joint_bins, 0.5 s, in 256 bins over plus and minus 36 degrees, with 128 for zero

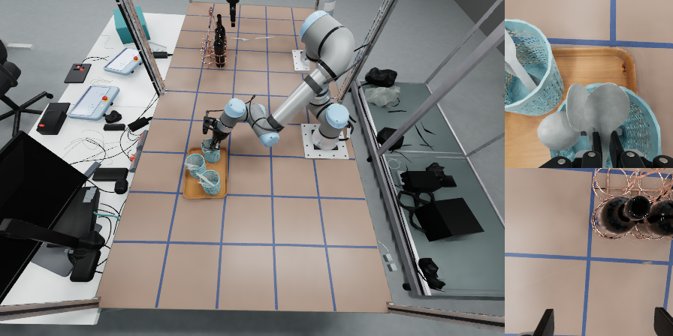R joints 91 -84 85 -95 -93 -4, 556 -245 325, 3 -4 -100, 7 -100 4, 88. L joints -62 -108 -115 -22 79 23, 627 504 107, 42 2 -91, 5 -100 0, 12. Camera 449 1137 1026, -3 -49 -87, -100 -1 4

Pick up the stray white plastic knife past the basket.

128 128 128 128 128 128 255 131 157 126 96 123 119 77
